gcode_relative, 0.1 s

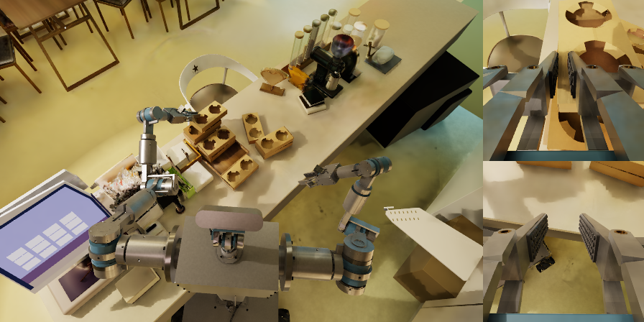R 418 -299 229, 27 42 -87, 83 -55 -1, 38. L 778 253 183, 58 -49 -65, -62 -78 2, 11. Camera -162 -34 1406, 48 2 -87, 7 -100 2

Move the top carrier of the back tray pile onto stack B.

T1 G91 G1 X0.0 Y0.0 Z0.0 A0.0 B0.0 C0.0 S40.2
T2 G91 G1 X6.6 Y-12.8 Z-0.9 A0.7 B0.5 C1.6 S7.6
